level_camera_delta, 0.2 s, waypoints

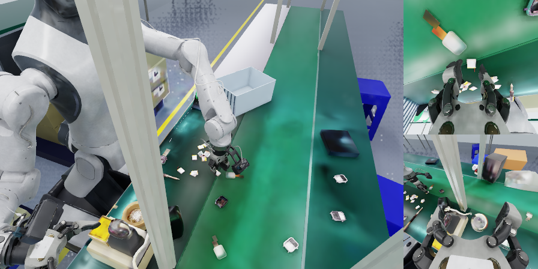R -228 513 190, 96 27 2, 1 2 -100, 121. L 68 776 630, 1 100 -1, -71 0 -71, 35. Camera 803, 0 67 74, 100 0 0

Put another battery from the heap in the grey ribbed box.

L499514500500499500465
